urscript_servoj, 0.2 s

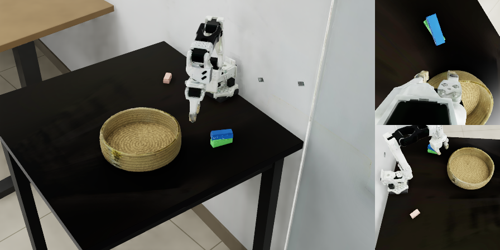R joints -31 -4 10 74 8, 190 116 79, 15 9 -99, 79 58 17, 32. Camera 909 871 854, -53 -58 -61, -74 68 0
servoj([-0.5442, -0.0670, 0.1797, 1.2837, 0.1382])
rq_move(182)

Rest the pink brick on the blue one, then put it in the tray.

servoj([-0.3876, -0.1205, 0.2197, 1.3140, 0.1646])
rq_move(180)
